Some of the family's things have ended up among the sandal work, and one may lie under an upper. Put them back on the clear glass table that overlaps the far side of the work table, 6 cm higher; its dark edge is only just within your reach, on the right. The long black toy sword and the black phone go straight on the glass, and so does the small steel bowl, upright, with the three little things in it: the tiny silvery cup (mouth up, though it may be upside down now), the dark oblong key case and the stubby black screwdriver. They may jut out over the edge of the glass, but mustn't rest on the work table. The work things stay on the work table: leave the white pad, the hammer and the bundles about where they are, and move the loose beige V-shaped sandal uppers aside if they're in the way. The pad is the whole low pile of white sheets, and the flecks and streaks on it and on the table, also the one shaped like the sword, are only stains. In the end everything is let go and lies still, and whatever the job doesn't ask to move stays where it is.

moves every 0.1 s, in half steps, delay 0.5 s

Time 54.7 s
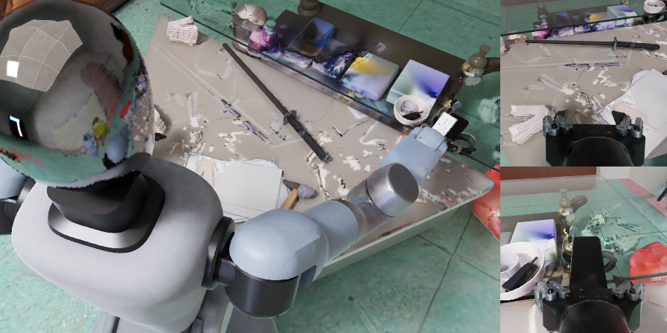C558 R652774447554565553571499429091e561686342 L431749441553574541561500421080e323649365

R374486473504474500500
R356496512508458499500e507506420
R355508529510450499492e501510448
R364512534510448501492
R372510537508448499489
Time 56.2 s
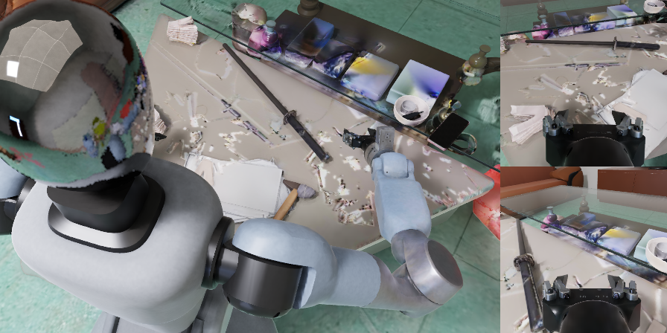C558 R573766451486553584599502515071e572691306 L431749441553574541561500421080e323649365

R438524525502490500500e463528533
R473514512
R494506503
R508502499
R506500501
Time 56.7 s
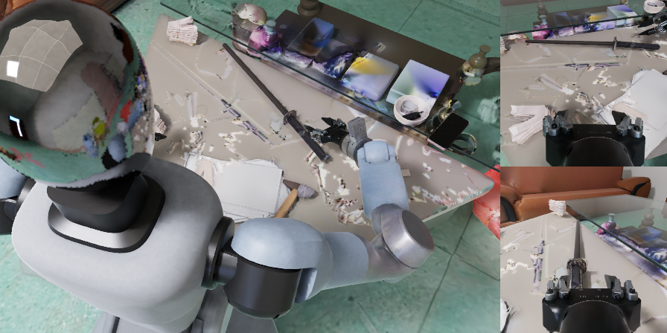C558 R545769460457548577587499549063e566695321 L431749441553574541561500421080e323649365

R504500500
R504500500
R504498500
R504498500
hold
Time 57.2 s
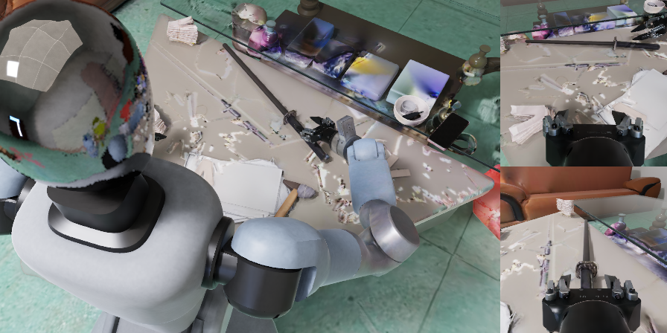C558 R539772462455547576586499551062e561698326 L431749441553574541561500421080e323649365

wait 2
R493518511
R486538521500502500500
R478554526
R484558527498502498500
R490552523
R492544519
R501526510498502500460
R504512502498502500460
R504502498500500500460
R502500500500500500467
